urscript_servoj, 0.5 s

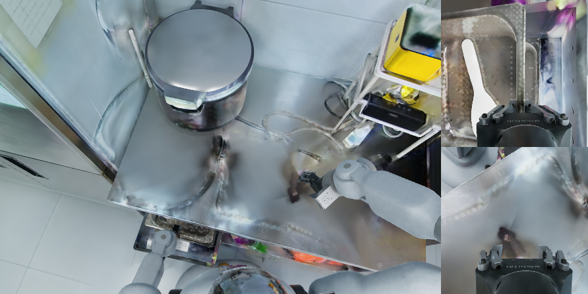R joints -84 -53 26 128 26 8 -26, 353 -271 750, 21 17 -96, 74 61 27, 63. L joints 90 -70 -15 -93 75 2 50, 283 209 304, 29 -11 -95, -91 27 -31, 12. Camera 65 41 1821, 39 -2 -92, -3 -100 1
servoj([-1.4691, -0.9313, 0.4571, 2.2317, 0.4484, 0.1349, -0.4583]) # right
rq_move(98) # right
servoj([1.5636, -1.2205, -0.2674, -1.6230, 1.3142, 0.0389, 0.8672]) # left
rq_move(225) # left

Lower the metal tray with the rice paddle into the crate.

rq_move(95) # right
servoj([1.5310, -1.2348, -0.2593, -1.5016, 1.3030, -0.0038, 0.7721]) # left
rq_move(255) # left
